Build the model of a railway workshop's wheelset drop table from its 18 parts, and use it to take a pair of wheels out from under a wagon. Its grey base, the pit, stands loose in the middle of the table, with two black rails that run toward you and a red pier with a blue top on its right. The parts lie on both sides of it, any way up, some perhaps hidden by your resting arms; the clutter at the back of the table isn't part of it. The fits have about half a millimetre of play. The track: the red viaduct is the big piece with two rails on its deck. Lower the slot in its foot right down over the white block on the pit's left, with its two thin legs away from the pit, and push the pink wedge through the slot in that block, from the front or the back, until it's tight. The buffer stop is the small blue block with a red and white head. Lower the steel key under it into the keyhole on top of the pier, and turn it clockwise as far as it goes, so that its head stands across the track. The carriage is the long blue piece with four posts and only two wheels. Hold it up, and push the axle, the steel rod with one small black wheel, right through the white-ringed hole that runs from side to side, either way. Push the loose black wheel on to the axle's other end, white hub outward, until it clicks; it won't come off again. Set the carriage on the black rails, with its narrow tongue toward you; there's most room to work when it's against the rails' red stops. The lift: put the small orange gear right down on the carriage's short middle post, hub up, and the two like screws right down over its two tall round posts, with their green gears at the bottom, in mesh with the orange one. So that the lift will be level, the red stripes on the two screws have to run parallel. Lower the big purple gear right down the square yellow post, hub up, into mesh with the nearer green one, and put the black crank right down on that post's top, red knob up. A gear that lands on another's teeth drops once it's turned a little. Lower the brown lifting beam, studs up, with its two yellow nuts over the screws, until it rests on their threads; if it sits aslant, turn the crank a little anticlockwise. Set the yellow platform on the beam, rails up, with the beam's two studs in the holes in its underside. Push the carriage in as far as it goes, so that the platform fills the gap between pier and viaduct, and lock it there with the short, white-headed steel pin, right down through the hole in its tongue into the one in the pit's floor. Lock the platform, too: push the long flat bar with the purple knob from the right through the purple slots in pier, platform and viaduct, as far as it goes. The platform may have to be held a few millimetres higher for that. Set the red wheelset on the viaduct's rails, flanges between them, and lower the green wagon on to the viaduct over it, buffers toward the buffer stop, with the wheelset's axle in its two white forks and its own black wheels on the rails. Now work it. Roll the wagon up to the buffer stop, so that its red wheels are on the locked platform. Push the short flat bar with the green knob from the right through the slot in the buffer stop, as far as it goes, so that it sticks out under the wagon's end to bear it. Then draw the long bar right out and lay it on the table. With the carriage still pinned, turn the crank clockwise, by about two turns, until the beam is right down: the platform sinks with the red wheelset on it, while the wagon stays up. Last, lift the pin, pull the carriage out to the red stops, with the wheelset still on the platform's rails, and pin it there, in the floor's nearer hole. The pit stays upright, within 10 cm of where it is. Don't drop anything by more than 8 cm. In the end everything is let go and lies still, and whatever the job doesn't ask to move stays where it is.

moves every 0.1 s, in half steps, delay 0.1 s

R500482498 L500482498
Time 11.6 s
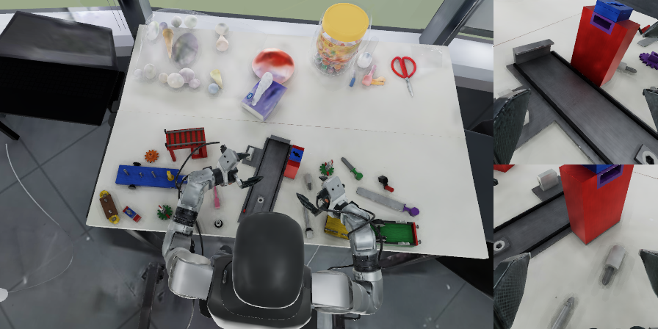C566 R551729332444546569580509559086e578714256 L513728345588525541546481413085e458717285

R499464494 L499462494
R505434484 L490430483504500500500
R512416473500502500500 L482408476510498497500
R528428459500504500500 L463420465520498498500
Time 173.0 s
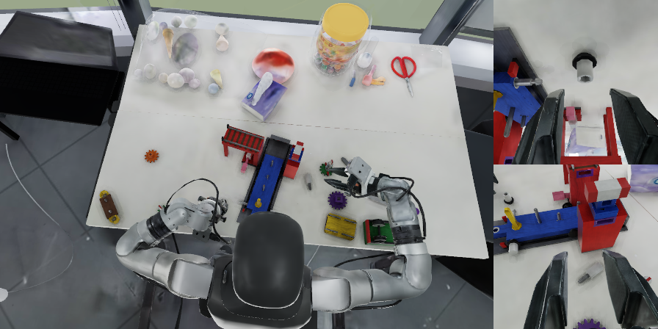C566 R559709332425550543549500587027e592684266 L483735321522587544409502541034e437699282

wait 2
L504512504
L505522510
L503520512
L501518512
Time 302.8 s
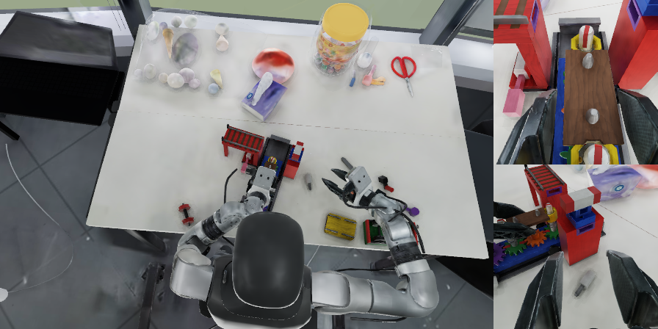C566 R560709333436538567573500569034e593683255 L523729340526549583595503468045e469719287

L492462479
L491454473
L496466480
L497480492
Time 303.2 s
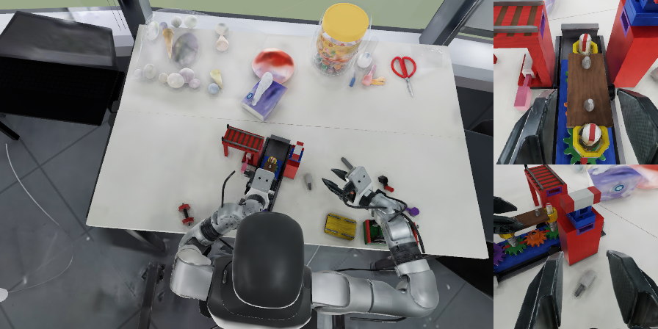C566 R560709333436538567573500569034e593683255 L521724337526549583595503468045e469719287

L500490500
L500492500
L500492502
L502492502
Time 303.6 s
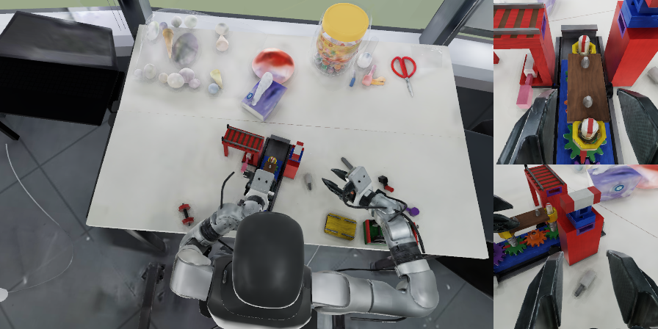C566 R560709333436538567573500569034e593683255 L521723336526548583595503468045e470720287

L500494502
L502496502
L502496502
hold
hold
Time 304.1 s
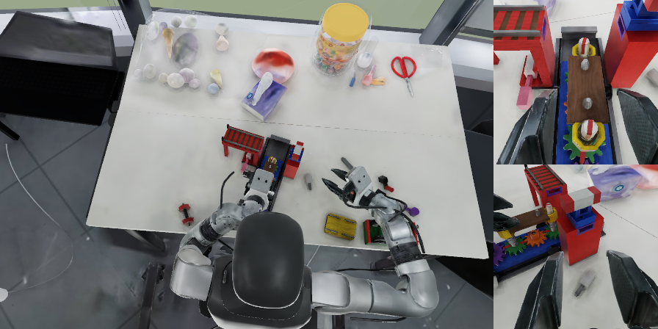C566 R560709333436538567573500569034e593683255 L521722336527548584595502469045e470719287

hold
hold
R505510489497494494540 L480486502502506500500
R510520481493490487540 L460470504502514500500
R516530472490484481530 L446458503504522498500
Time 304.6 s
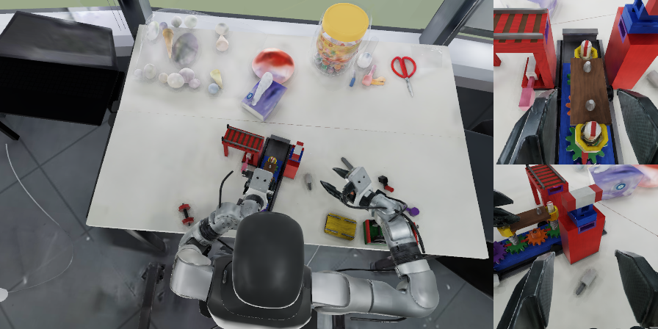C566 R560710331436540565571501570057e593683255 L519721337528548584595502467045e468719287

R517532468490484479511 L442454501504526496500
R519534466488484479500 L438454502505528493500
R519534466488482479500 L434460500503530494500
R519530468490482479500 L430464500503530494500
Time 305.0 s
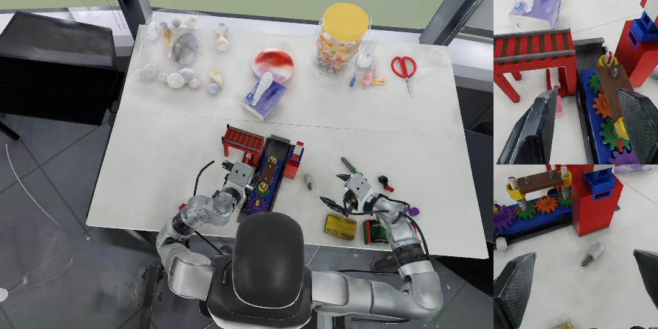C566 R562715326435552555563498577077e593679254 L508714337541545580588502453045e454713288

R521536466488482479500 L428464505505528493500
R521538464486482477500 L421470509508526495500
R523538464486482477500 L413476512510526497500
R521538464486482477500 L415480516510522497500
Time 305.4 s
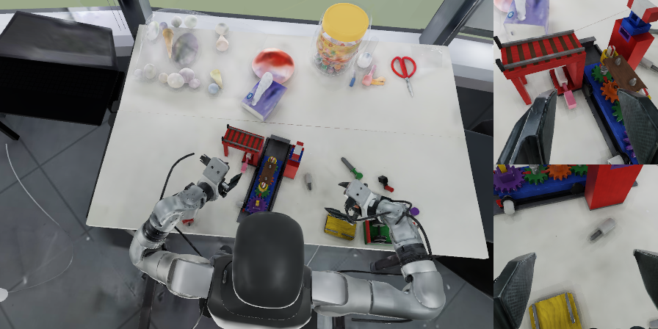C566 R565720320436564544554496584077e593677254 L496710336558543569577499436045e441706279

R521540464486482479500 L415484518512524497500
R523540462486482477500 L413492516512526497500
R521536464486484479500 L413500514510524501500
R521538462486482477500 L441498511508512501500
